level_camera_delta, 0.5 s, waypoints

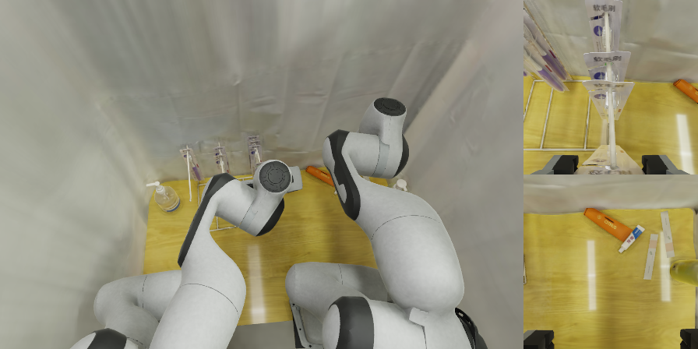R 283 779 435, 1 100 -2, 100 0 8, 78. L 8 809 397, -6 93 37, 99 0 17, 41. Camera 1126, 0 88 48, 100 1 0

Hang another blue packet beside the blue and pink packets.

R500500500500500500500 L502502506499501500496
